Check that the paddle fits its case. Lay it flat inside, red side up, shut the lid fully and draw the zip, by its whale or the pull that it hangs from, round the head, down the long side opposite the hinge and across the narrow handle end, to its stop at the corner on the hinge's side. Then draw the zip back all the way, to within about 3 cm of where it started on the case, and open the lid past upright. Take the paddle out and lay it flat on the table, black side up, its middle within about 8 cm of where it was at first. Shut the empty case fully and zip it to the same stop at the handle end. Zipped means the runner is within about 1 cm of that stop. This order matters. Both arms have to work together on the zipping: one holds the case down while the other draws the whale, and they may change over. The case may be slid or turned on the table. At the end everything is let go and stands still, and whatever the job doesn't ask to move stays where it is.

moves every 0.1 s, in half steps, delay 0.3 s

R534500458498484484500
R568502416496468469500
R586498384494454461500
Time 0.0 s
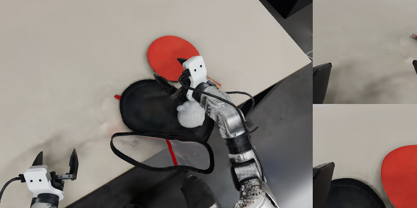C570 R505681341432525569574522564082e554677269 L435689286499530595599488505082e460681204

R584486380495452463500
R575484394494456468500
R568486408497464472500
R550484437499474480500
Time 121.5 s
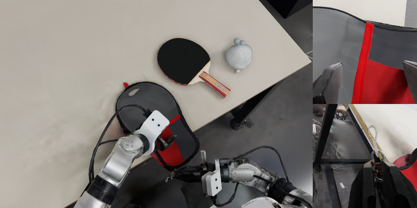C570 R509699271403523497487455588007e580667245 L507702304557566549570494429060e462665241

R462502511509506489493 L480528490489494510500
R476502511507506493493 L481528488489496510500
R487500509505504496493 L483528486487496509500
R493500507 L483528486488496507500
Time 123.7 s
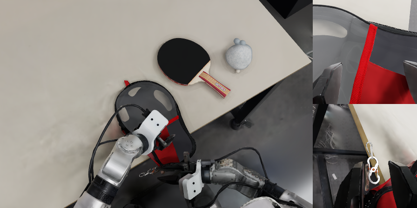C570 R499698272405531502485448584023e578670245 L505702304555566551571495430060e462665241

R532450506 L483476482495498504500
R552426534 L467452469501492498500
R565424558 L458428469513486491500
R576428585497504505507 L443414459529476485500
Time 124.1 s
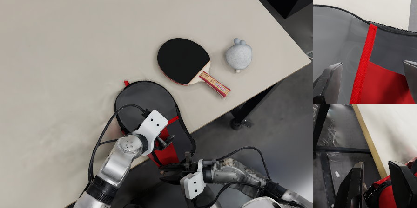C570 R500699272406533502484449585023e578670245 L505702304555567551571495430060e461665241

R580432601493510507507 L435402456541470484500
R566440602475524513508 L425402450546466484500
R549444598461536516505 L419400455547464485500
R535448589450542518506 L417398456550464485500
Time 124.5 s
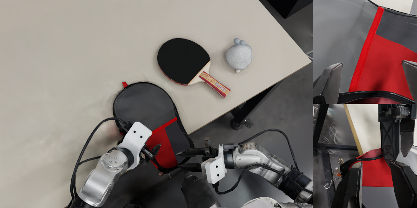C570 R513687281406535501483452586027e585658249 L493697294548566558580495440060e453667229

R531456584447542516500 L412398455551462487500
R526462574451538514505 L419402463547466490500
R524466566457534511500 L427406470544470490500
R519472552470526509500 L445420482537478495500
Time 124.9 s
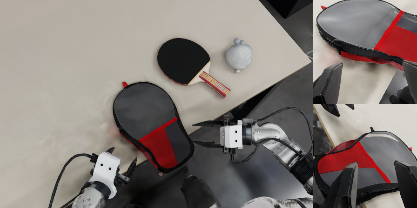C570 R521679296405529511503473596035e587652253 L476688283535550579592497461060e448670205

R516476541478522508500 L458434487530484498500
R510484528491514503500 L479452499522492500500
R506486520500508500500 L492466502514498500500
R505490515 L500474504509502501500
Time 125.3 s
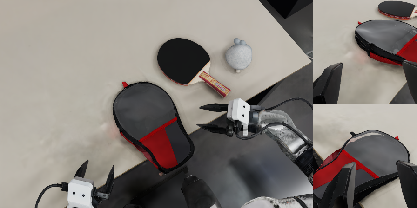C570 R524675304406527520520500598039e587649256 L464679276521533592598498479060e450668189

R504490512 L502480504507502500500
R502490511 L502482504507502500500
R502490511 L502482504507500500500
R503492509 L502484504506500502500
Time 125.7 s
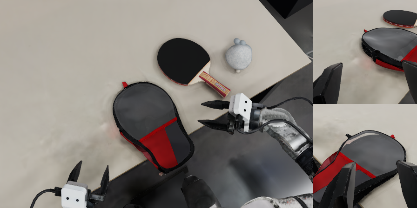C570 R525674306406527522524504597039e587648256 L462676275519529594598498481060e451667187

R503494507 L501490503
R502496504 L499494502
L500498500
hold
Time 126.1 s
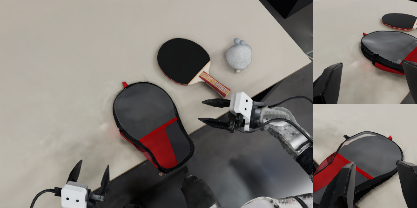C570 R525673307407527524525502597039e587648256 L462674276519527594598499480060e451667187

hold
hold
hold
hold
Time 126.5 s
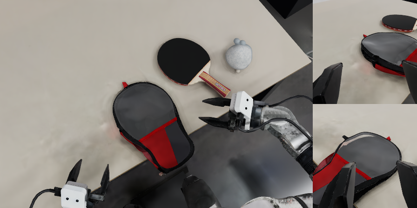C570 R526673307407527524525501597039e587648256 L462674276519526595598499480060e451667187

hold
hold
hold
hold
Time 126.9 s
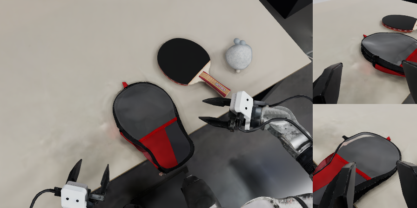C570 R526673307407527524525501597039e587648256 L462673276519526595598499480060e451667187

hold
hold
hold
hold
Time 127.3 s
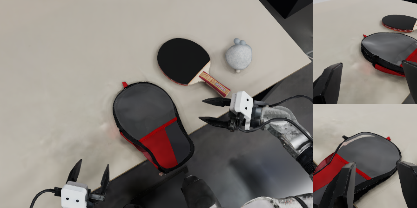C570 R526673307407527524525501597039e587648256 L462673276519526595598499480060e451667187

done
